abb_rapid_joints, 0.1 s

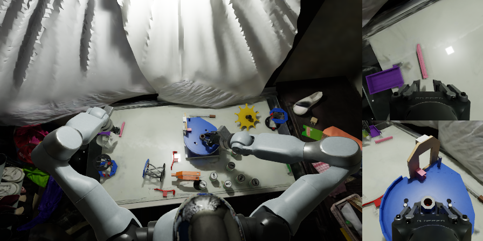R joints -138 -37 73 118 95 -15 13, 476 -104 129, 47 47 -75, 71 -70 1, 30. L joints 127 55 -37 -78 -117 30 17, 564 388 80, 20 -4 -98, -43 -90 -5, 29. Camera 14 46 1230, 46 -3 -89, -8 -100 0
T_ROB_R: MoveAbsJ [-138.3,-37.1,73.3,117.6,95.2,-14.9,12.8], vmax, fine, tool0;
T_ROB_R: g_MoveTo 30.0;
T_ROB_L: MoveAbsJ [127.1,55.1,-36.9,-77.8,-117.1,29.9,17.4], vmax, fine, tool0;
T_ROB_L: g_MoveTo 28.8;

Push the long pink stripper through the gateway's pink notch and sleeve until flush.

T_ROB_R: g_MoveTo 0.0;
T_ROB_L: MoveAbsJ [128.9,55.3,-37.5,-76.2,-122.8,32.1,14.5], vmax, fine, tool0;
T_ROB_L: g_MoveTo 28.1;
